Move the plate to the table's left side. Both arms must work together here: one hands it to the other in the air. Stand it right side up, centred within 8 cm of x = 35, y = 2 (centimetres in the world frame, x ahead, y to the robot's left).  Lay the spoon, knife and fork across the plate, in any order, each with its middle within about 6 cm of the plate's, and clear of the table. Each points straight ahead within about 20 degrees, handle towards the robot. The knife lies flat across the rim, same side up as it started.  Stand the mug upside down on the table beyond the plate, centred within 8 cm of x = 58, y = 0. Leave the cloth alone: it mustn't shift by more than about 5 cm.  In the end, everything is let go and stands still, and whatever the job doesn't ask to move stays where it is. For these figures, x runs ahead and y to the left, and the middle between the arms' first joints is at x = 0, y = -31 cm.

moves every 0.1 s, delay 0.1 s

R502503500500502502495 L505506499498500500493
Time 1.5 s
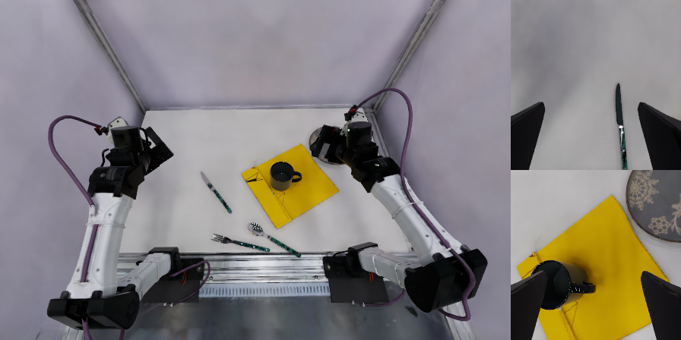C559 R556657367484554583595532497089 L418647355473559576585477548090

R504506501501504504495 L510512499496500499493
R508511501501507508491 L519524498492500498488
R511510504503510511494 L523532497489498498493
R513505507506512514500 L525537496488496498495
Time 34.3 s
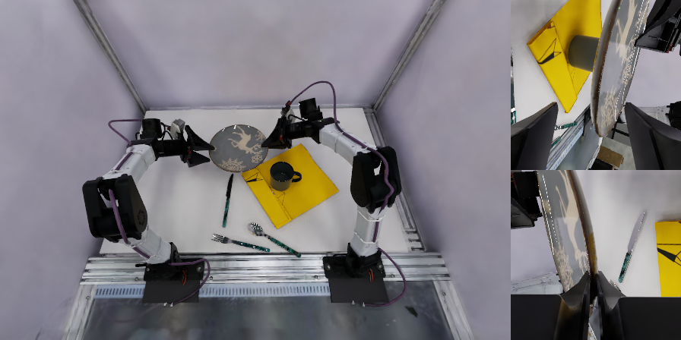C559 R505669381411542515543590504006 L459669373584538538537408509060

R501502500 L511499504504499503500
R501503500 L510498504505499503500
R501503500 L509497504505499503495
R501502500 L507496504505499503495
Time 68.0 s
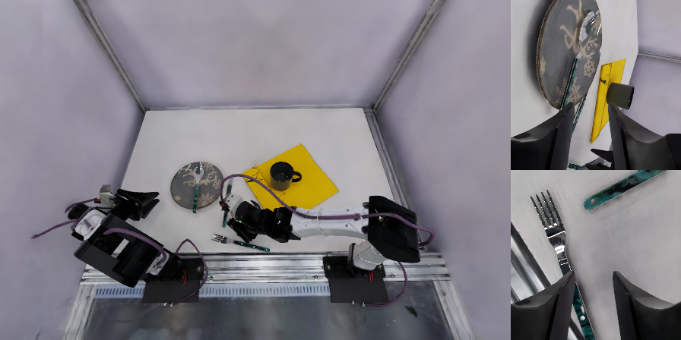C559 R483697310438573529551509586037 L409683338538537585527408528033

R507485482507483503500
R505485484506485503500
R500482490505489504500
R500484491505490504505
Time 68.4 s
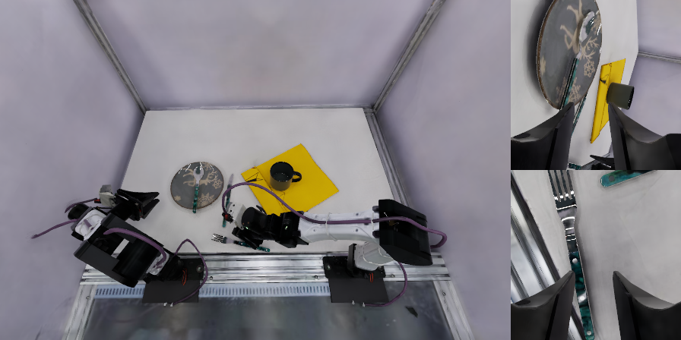C559 R487697305436574523539505592037 L409683338538537585527408528033

R501486491504491503505
R502488490504491503500
R501486490503492503500
R502487491503492503500
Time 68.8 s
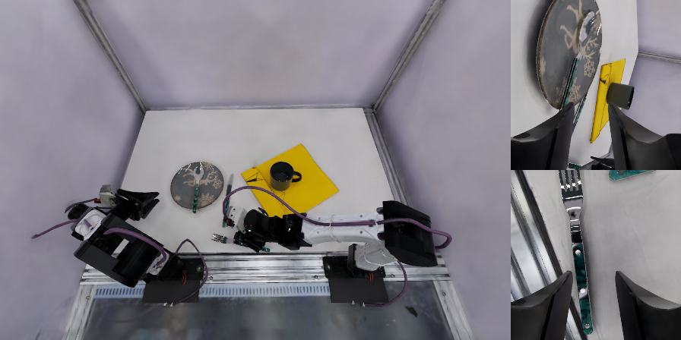C559 R489697303436574522534502594041 L409683338538537585527408528033

R502487491503493503500
R501487493503494503500
R500487494502495503500
R498487496502496504500
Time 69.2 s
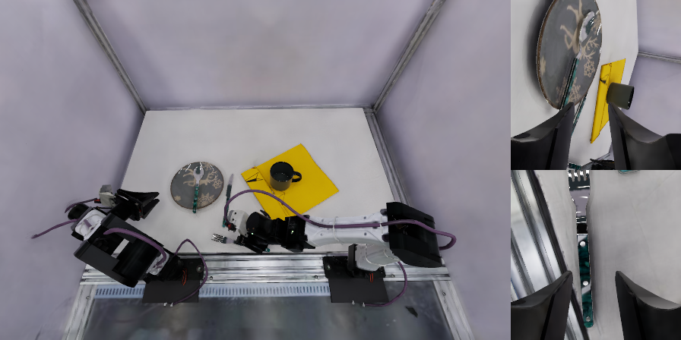C559 R490698301436574520529500596041 L409683338538537585527408528033

R498487497502496504500
R497487497501497504500
R495485498501497504500
R495485498501497505500
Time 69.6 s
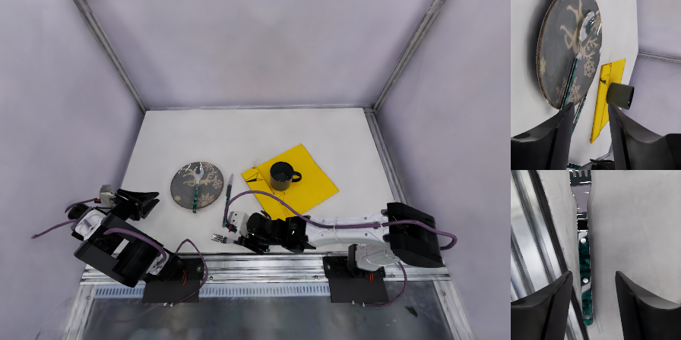C559 R491698301436574519528500596041 L409683338538537585527408528033

R495485498501497505500
R495485498501497505500
R495485498502498505500
R495485499502498505500
R495485499502498505500
R495485499501498505500
R495485499501498505500
R495485498501498505500
R494490498502498505500
R494495497502497505500
R493505495501497505500
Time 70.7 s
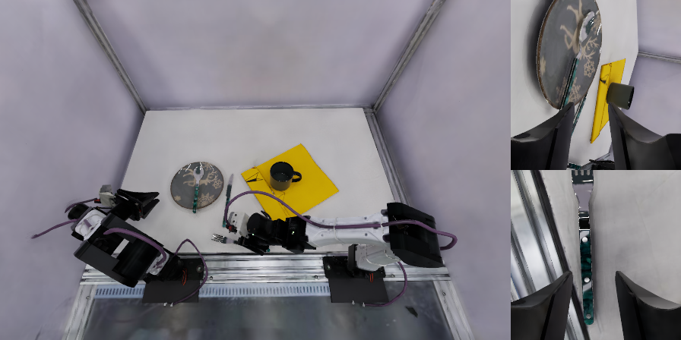C559 R492699300436575518527500596041 L409683338538537585527408528033

R490511494501496505500
R487513495502496506500
R486510496502497506500
R485503497502497508500
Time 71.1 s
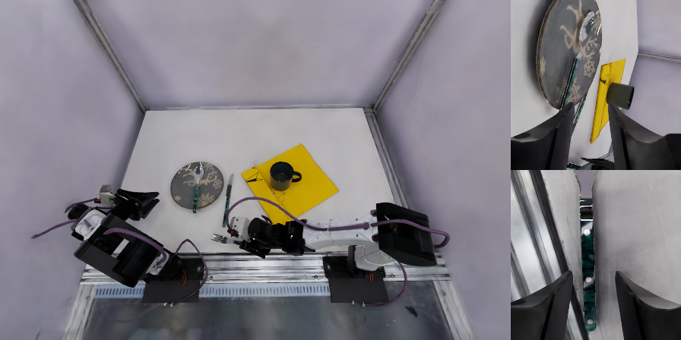C559 R493705299438576517526500596041 L409683338538537585527408528033

R483498498502497509500
R485494499502497508500
R488497499501498506500
R492500498501498504500
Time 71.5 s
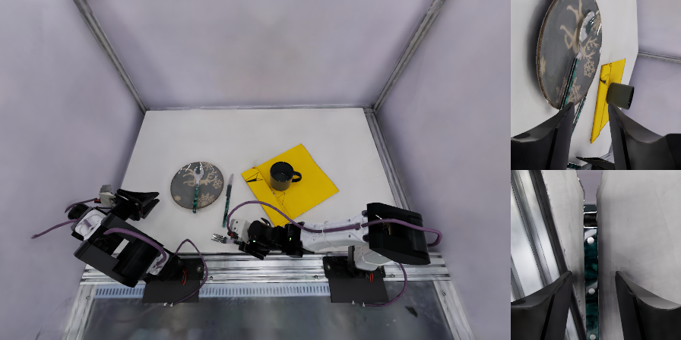C559 R491708298435574517525500597041 L409683338538537585527408528033

R494504498501498503500
R496504498
R498506497
R500509497
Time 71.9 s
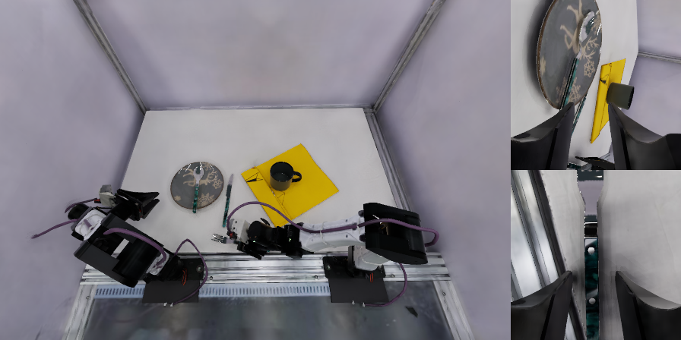C559 R489708299432571518525500597041 L409683338538537585527408528033

R502509496
R504509496
R506509496499498497500
R506509496499498496500
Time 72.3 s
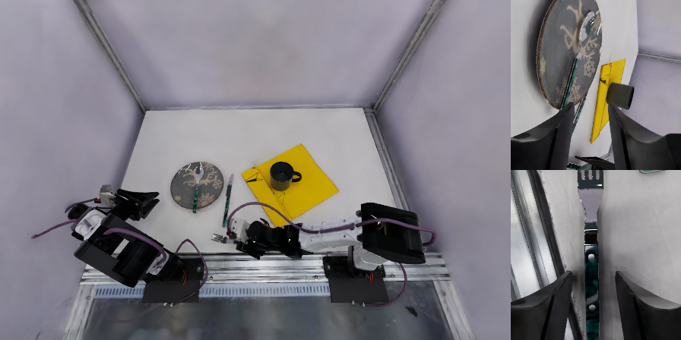C559 R487708299430569519525500597041 L409683338538537585527408528033

R506509496499498496500
R506509496499498496500
R506509495499498496500
R506509496499498496500
R506509496499498496500
R506509495499498496500
R506509496499498496500
R507509495499498496500
R507509496499498496500
R507509496499498496460
R506509495499498496460
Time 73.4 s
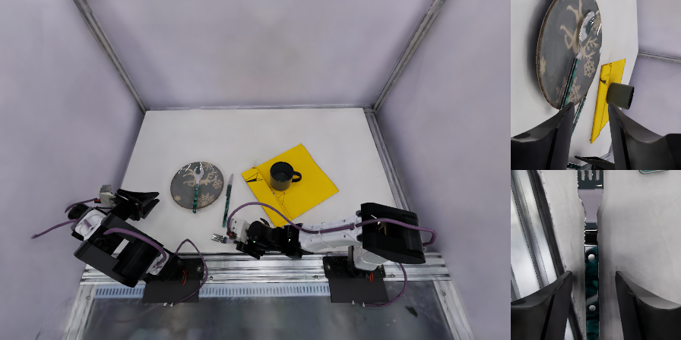C559 R487708299430569519525500597034 L409683338538537585527408528033

R507509495499498496473
R508510495499498495489
R508510495499498495489
R508510495499498495489
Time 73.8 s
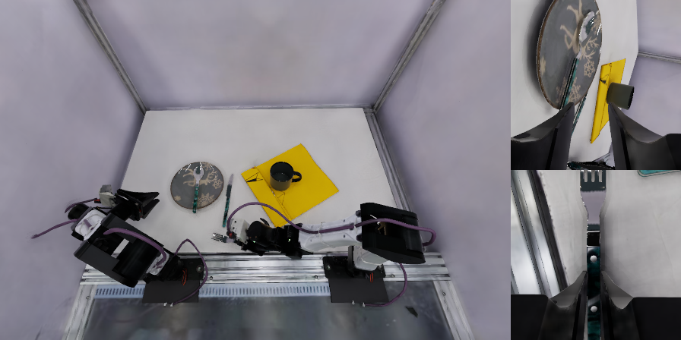C559 R487708299429568519525499597012 L409683338538537585527408528033

R508502495499498495490
R508494495499498495490
R506476498498500496490
R504459500498501496490
R495455511497508498490
R482454522497514503490
R471462533497522507490
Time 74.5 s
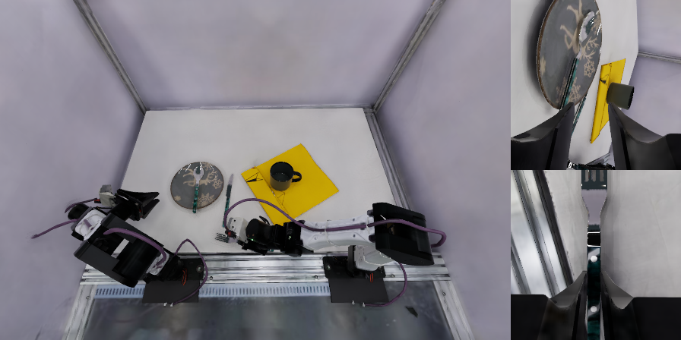C559 R489703299435574518526500597012 L409683338538537585527408528033

R469472542497527508490
R468479547497530508490
R466478549497532509490
R463473550498532510490
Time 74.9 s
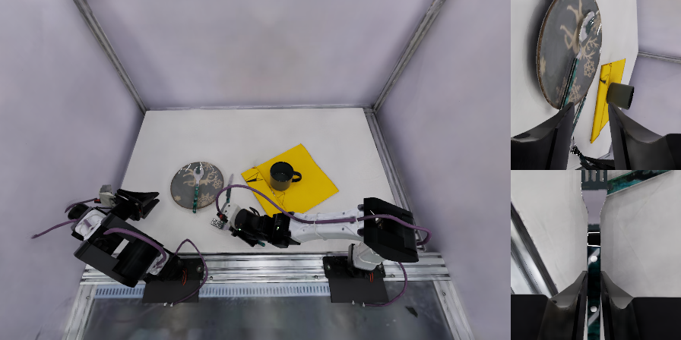C559 R483701308440575528546504589012 L409683338538537585527408528033

R461470551499533511490
R463471551499533511490
R466473551499533511490
R469474552499533510490
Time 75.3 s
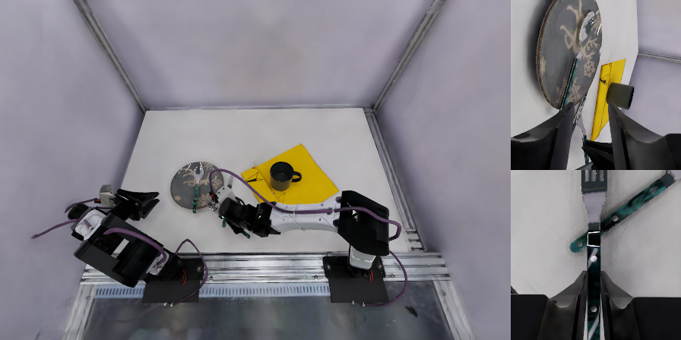C559 R473700319448575541568508573012 L409683338538537585527408528033

R470474552499534510490
R470473552499534510490
R471474552499534509490
R473474551499534508490
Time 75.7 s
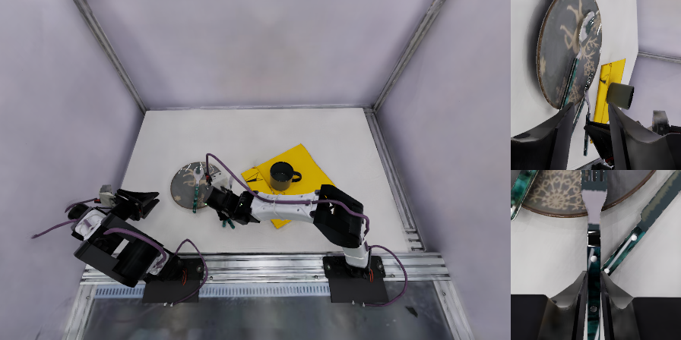C559 R464699332458575552585513550012 L409683338538537585527408528033

R476475551499534508490
R480476550499533507490
R483477548499533506490
R492478536501525504490
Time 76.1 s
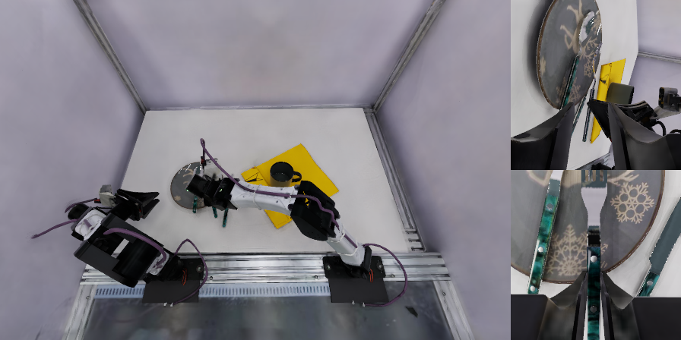C559 R455698343469575558594518528012 L409683338538537585527408528033

R498484529501521503490
R502489522501517501490
R497492520502514503490
R497495519504510503490
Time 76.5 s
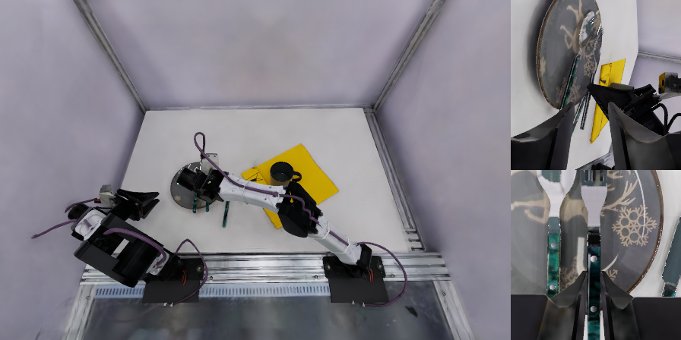C559 R451700350479577561598519509012 L409683338538537585527408528033

R502497514504508502490
R501489514505506503490
R500492514505506503490
R500495514505505503490
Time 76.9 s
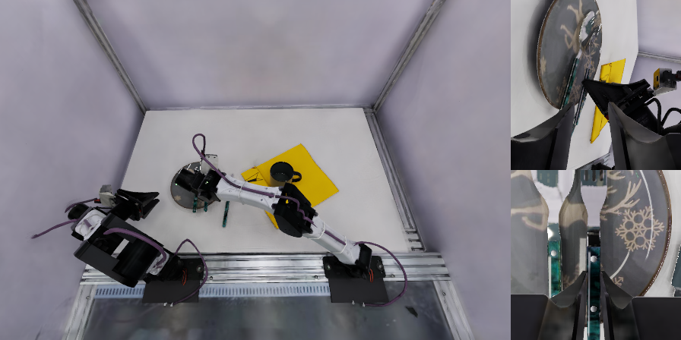C559 R449702351482577561598520504012 L409683338538537585527408528033

R499498514505505503490
R499500513504504502490
R499502512503504502490
R500503511503504501490
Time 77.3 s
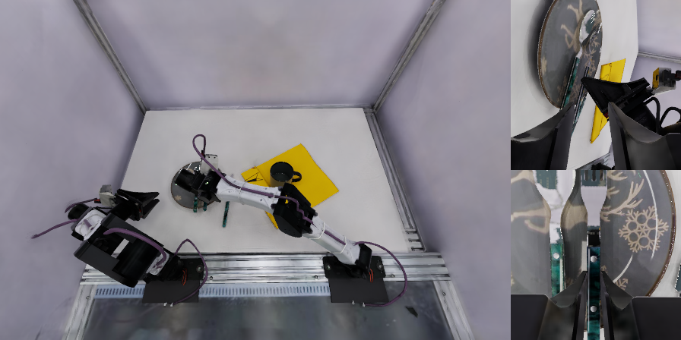C559 R448703352481576562598521503012 L409683338538537585527408528033

R501503510503504501490
R502501509502504501490
R503500508502503501490
R503500507502503500490
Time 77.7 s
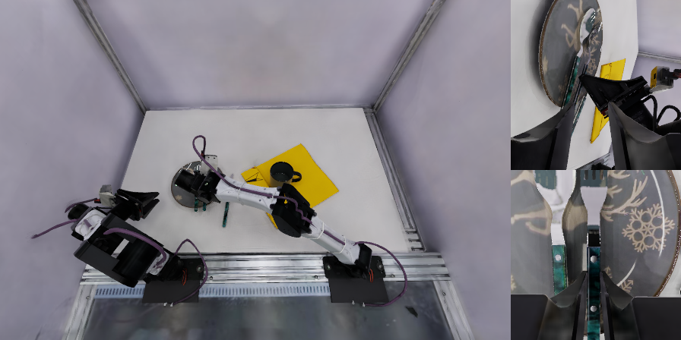C559 R448704353481575563598522503012 L409683338538537585527408528033

R503500507502503500490
R504499507501503500490
R504499507501503500490
R504499507501503500490
R504499507501503500490
R504499507501503500490
R504499507501503500490
R504499507501503500490
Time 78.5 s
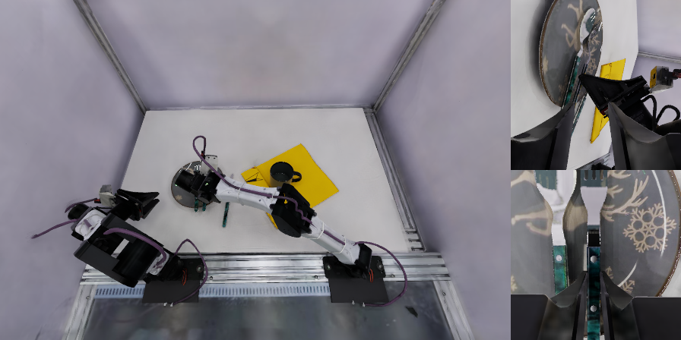C559 R447704353481575564597523503012 L409683338538537585527408528033

R504499506
R503499506
R504499506
R504499506
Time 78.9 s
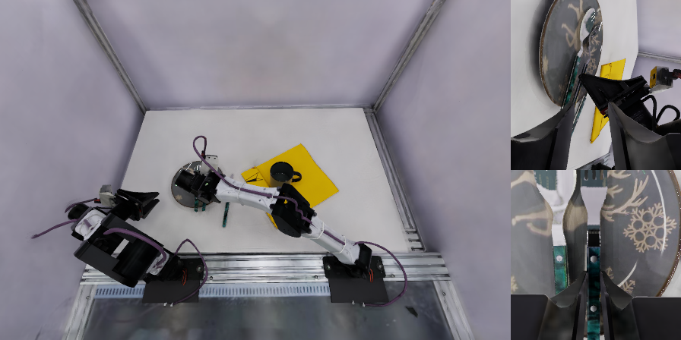C559 R447704353481575564597523502012 L409683338538537585527408528033

R504499506
R504499506
R504499506
R503499506
R503499505
R503499505
R503499504
R503499503
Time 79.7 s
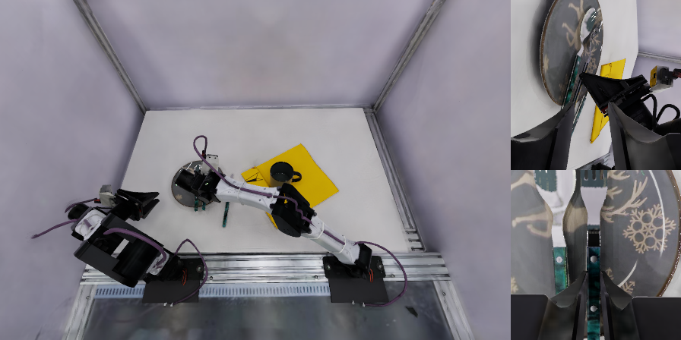C559 R448704353482574564597523501012 L409683338538537585527408528033

R503499503
R503499503
R503499503
R503499503
R503499503
R502499503
R503499503
R503499503
R503500503501500499517
R502500503501500499517
R502501503501500499515 L501500500
R500499499 L502500500500501501500
R497494496 L510502500498504505500
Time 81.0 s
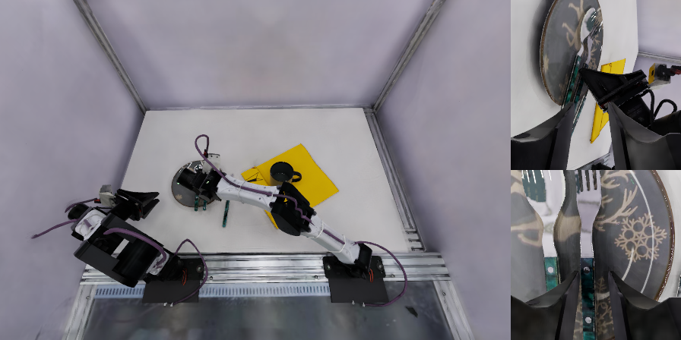C559 R449706356484575565598522499028 L409683338538537585527408528033

R496491495 L518504500497507510500
R496478494501498504500 L529506500495511516500
R496465494501498506500 L537510499492513520500
R496450494501498508500 L537514499491513521500
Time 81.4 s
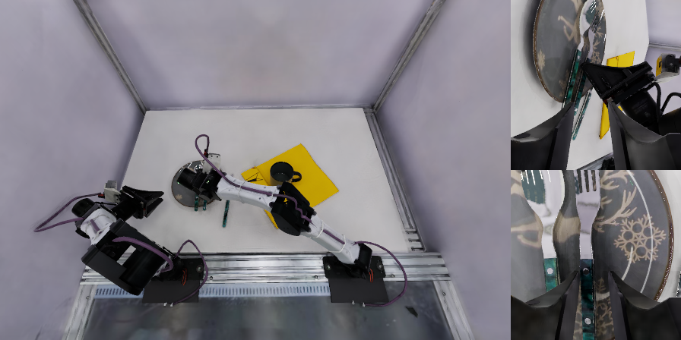C559 R449706356484574565598522499028 L415682338542541581538411525033

R496436495501498511500 L533516499490511521500
R494435495501498511500 L519516499491506516500
R491425495501497514500 L518516500491505517500
R488420493501497516500 L520516501491505519500
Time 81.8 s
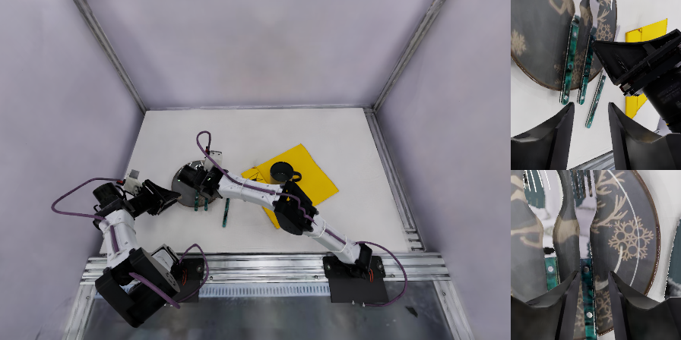C559 R451701356485575565597523497028 L428684338546553571558421521033

R487430492501496515500 L516514501493504516505
R493434491502495514500 L517513502494504518505
R500439491502493512500 L515514503493503519500
R515448490502490508505 L521514504493506521500
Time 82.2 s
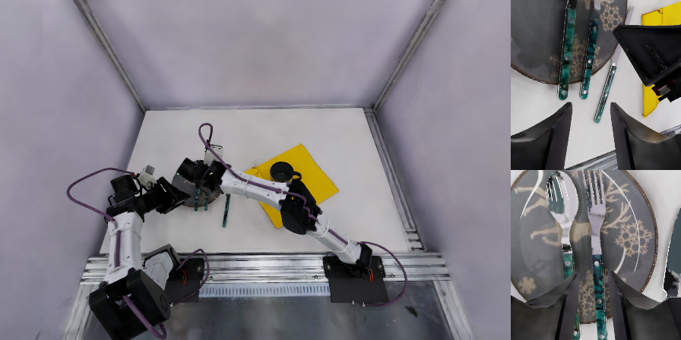C559 R452692356481574565596527497028 L437686337545564563571432519037

R524454491503487506505 L520511505495506521500
R526458492504485504500 L511506510497502520500
R525459493505483504500 L508502513499501519500
R522460494506482505500 L509500516500501519500
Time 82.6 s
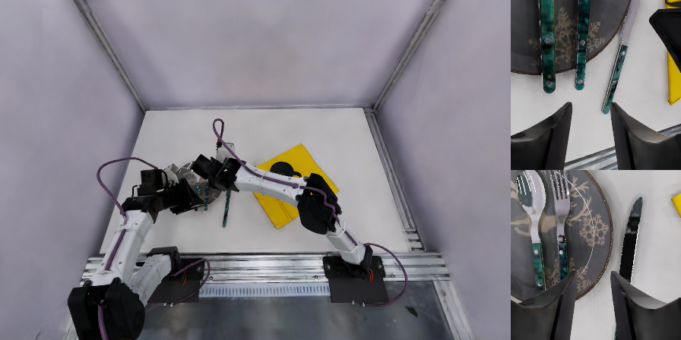C559 R465689355482576562598522501032 L447691334542576550583446512037

R525464492506480504500 L511500515501502518500
R515465493506483505500 L507499514501500515500
R514464494506483505505 L507498514502499514500
R516466494507482505505 L509497514502500514500
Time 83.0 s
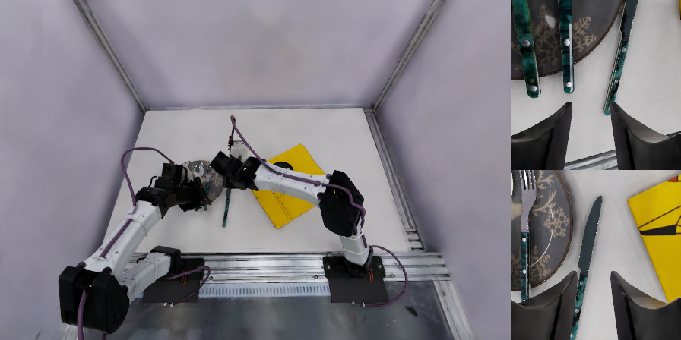C559 R478687354480577561598517511033 L453693335535583544591459506037

R525471491506481502500 L514498512501502516500
R518470493506483503500 L511498511501502513500
R516467495506483504500 L510499511501501514500
R518470494506482504500 L510499510501502514500
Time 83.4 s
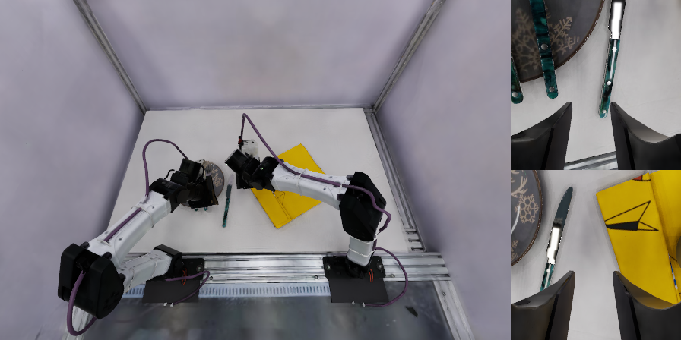C559 R489686353478577559597512521037 L459694335529588539595469499037

R527476492506480501500 L515499510500503516500
R519475494506483503500 L513498509501503513500
R517473495507482503505 L510498510502502513500
R517474494507481503505 L509499509502502513500
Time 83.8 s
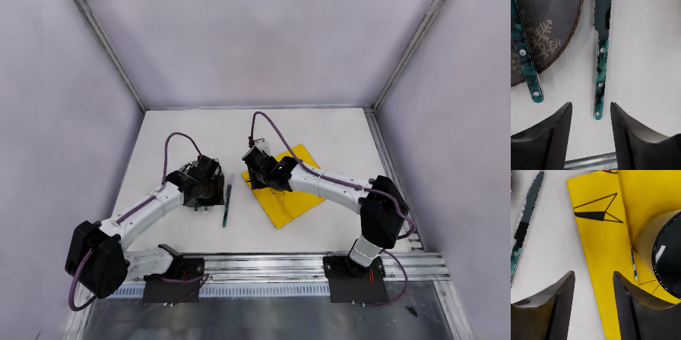C559 R500685352477579557596507529037 L465695335522591534597479493037

R523478493506481501500 L512499509501503514500
R519477494506483502500 L512499508501503512500
R513477495506483503500 L506498508502500510505
R508481494505484503500 L501497507503499508505
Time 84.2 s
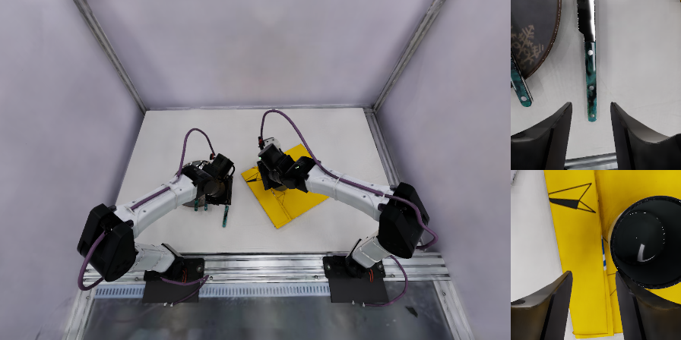C559 R511683352475579556592502538041 L470696336515594530598489486038

R506484493505485503500 L500496507504498507500
R503484494505487503500 L500496508504499506500
R500483494505487504500 L501497508504498505500
R498482495505488504500 L500497508504498505500
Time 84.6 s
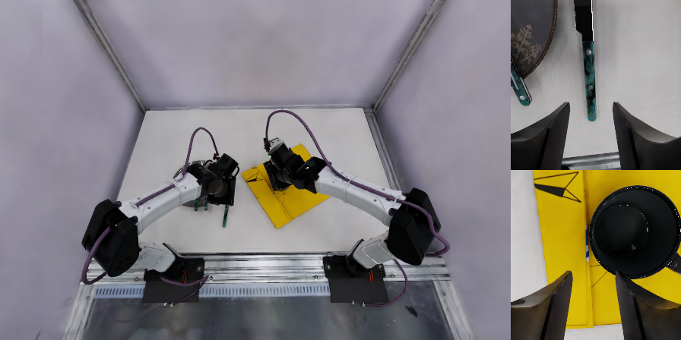C559 R517682351473579555590499545041 L471696336512595529599492485042

R498483495504489504500 L501497508504499505500
R497484495504490505500 L501496508504499505500
R497485494504490505500 L500495508504498504500
R498486493504490504500 L499496508505498504500
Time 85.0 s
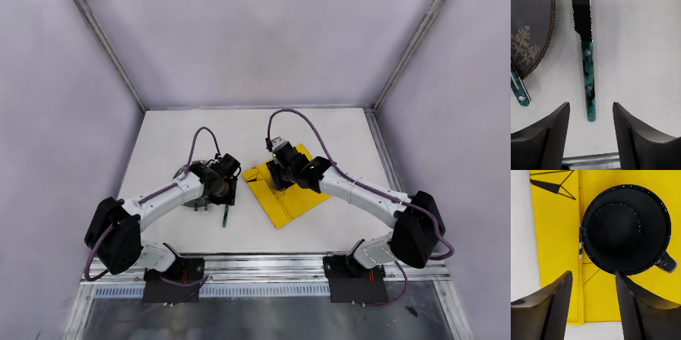C559 R520682351472579555588498548041 L471697336510595529599494485042

R495485494504491505500 L499496507505498503500
R492484495504492505500 L499496507505498503500
R490485495504492505500 L499496507504498503500
R490486495503493505500 L499496507505498503500
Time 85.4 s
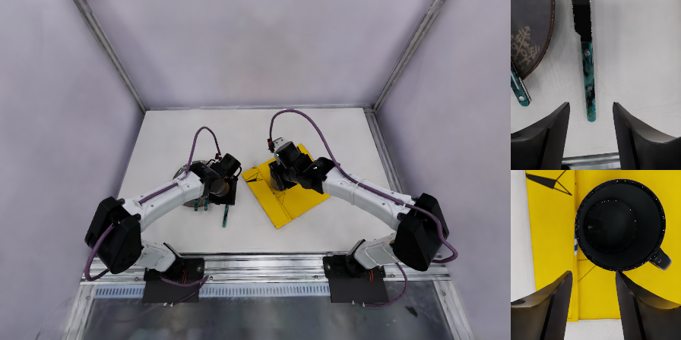C559 R521682351472579555587497549041 L471697336510595529599494484042

R490486495503493505500 L499496507505498503500
R490486495503493506500 L499496507505498503500
R489485495503493506500 L499496507504498503500
R489485495504493506500 L499496507504498503500
R489485495504493506500 L499496507504498502500
